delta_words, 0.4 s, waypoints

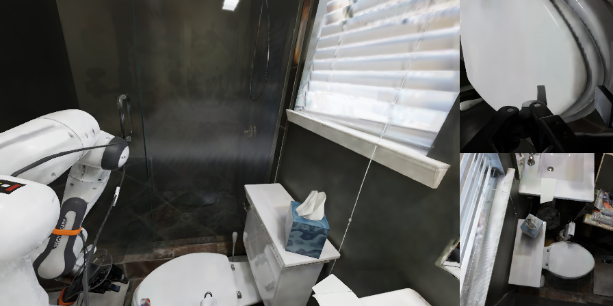R -380 833 506, 73 67 18, -65 75 -15, 50. Camera 558, 3 38 93, 100 -8 0

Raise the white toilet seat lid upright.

R right 8 down 44 away 8 cw 1 tipright 2 open 1
